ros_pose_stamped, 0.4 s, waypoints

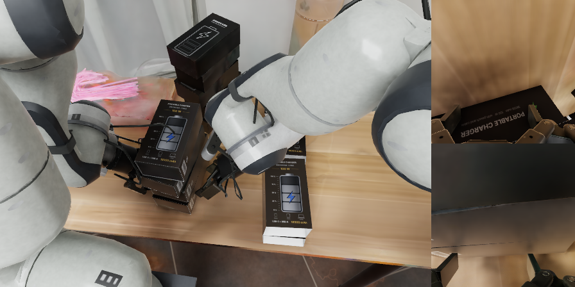R 326 204 23, -10 64 -76, 96 -13 -24, 88. L 344 322 25, 19 -62 -76, 94 -12 33, 88. Camera -47 51 780, 55 15 -82, 16 -98 -8
right_pose: {position: {x: 0.3260, y: 0.2042, z: 0.0234}, orientation: {x: -0.733, y: -0.587, z: -0.170, w: 0.298}}
right_gripper: {position: 0.0878}
left_pose: {position: {x: 0.3441, y: 0.3223, z: 0.0252}, orientation: {x: 0.737, y: 0.580, z: -0.127, w: 0.322}}
left_gripper: {position: 0.0878}

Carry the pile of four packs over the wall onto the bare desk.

right_pose: {position: {x: 0.3232, y: 0.2017, z: 0.0238}, orientation: {x: -0.734, y: -0.587, z: -0.168, w: 0.298}}
left_pose: {position: {x: 0.3441, y: 0.3222, z: 0.0252}, orientation: {x: 0.737, y: 0.580, z: -0.127, w: 0.322}}
